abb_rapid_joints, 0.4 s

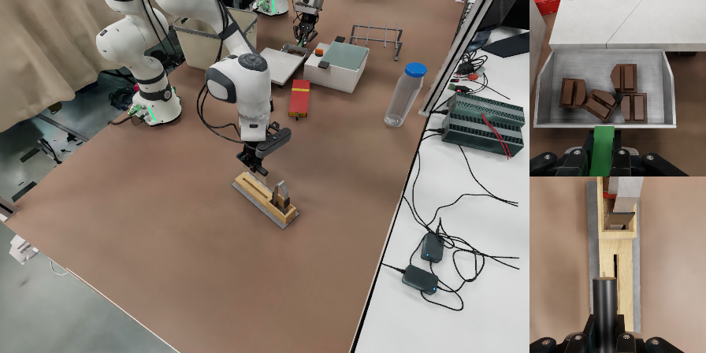R joints -9 14 -4 -128 -9 145 11, 541 -671 123, 2 -12 -99, -28 -95 11, 21. L joints -49 16 8 -146 -105 149 149, 318 177 42, -1 -62 -79, -100 2 0, 19. Camera 862 -1147 851, -31 50 -81, 88 48 -3
T_ROB_R: MoveAbsJ [-9.3,13.9,-4.5,-127.8,-8.8,144.7,10.6], vmax, fine, tool0;
T_ROB_R: g_MoveTo 21.3;
T_ROB_L: MoveAbsJ [-49.3,15.7,7.8,-145.7,-105.3,148.9,149.0], vmax, fine, tool0;
T_ROB_L: g_MoveTo 19.0;

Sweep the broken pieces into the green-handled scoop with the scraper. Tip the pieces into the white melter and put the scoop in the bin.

T_ROB_R: MoveAbsJ [-10.3,17.5,-4.9,-125.4,-8.9,146.1,8.9], vmax, fine, tool0;
T_ROB_R: g_MoveTo 0.3;
T_ROB_L: g_MoveTo 0.2;
